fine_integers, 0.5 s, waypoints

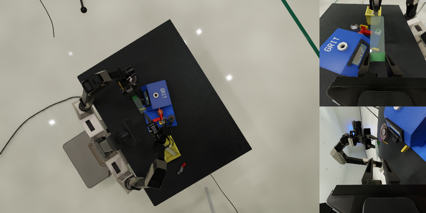R 308 28 196, 0 97 -25, 0 -25 -97, 28. L 305 171 154, -1 -91 -42, -100 0 1, 40. Camera 382 -31 1459, 3 5 -100, 85 -52 0
30841,2819,19613,-18284,-11,-78,2813,30488,17123,15448,15207,-15176,9637,3980

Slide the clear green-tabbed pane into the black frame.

30537,5774,18390,-18323,45,-16,2844,30488,17123,15448,15198,-15167,9646,0
